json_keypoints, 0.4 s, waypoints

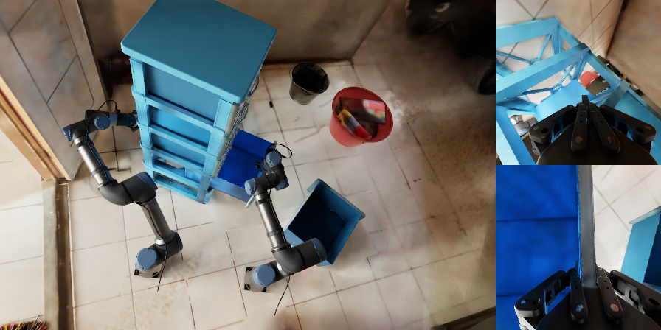R 558 -230 406, 23 -7 -97, -27 -96 1, 28. L 738 495 394, 34 -87 -35, 76 3 65, 0. Camera -282 151 2068, 45 -15 -88, 10 -97 22
{"right": {"points": [530.4, -221.4, 522.9, 563.9, -206.6, 406.2, 551.1, -252.6, 406.4]}, "left": {"points": [697.1, 599.8, 435.8, 745.1, 495.3, 400.3, 730.0, 494.7, 387.2]}}

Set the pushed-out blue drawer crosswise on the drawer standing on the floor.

{"right": {"points": [484.9, -388.1, 523.9, 515.9, -384.2, 407.6, 510.5, -403.6, 407.2]}, "left": {"points": [664.4, 593.7, 548.4, 725.9, 497.4, 510.5, 711.8, 496.0, 496.3]}}
